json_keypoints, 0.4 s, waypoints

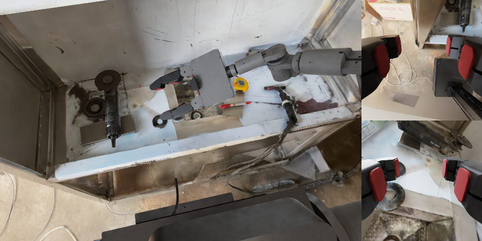R 533 30 57, 8 86 -51, 93 13 35, 106. L 263 491 342, 33 -5 -94, -1 -100 5, 106. Camera 70 44 840, 42 -9 -90, -21 -98 0
{"right": {"points": [523.5, -73.3, 117.6, 474.2, 21.8, 34.6, 590.9, 37.7, 78.9]}, "left": {"points": [223.8, 496.1, 455.1, 262.4, 427.6, 344.7, 263.6, 553.5, 338.9]}}

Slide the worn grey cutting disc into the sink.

{"right": {"points": [523.0, -83.7, 104.7, 473.4, 11.8, 22.6, 589.9, 27.4, 65.9]}, "left": {"points": [224.0, 496.1, 455.2, 262.6, 427.5, 344.9, 263.8, 553.4, 339.0]}}
